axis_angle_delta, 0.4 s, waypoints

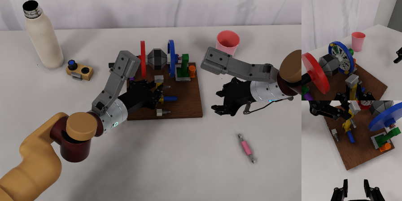R 566 -149 90, 33 39 -86, 90 -41 15, 32. L 617 -2 93, 64 -67 -38, -71 -70 3, 13. Camera 172 42 774, 51 -3 -86, -6 -100 0

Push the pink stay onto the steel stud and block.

right position: -8.2 -8.6 -1.8; rotation: 0.11 0.15 -0.98 27.8; gripper: 3.2
left position: 0.0 0.0 0.0; rotation: -0.73 -0.32 0.60 0.1; gripper: 0.0
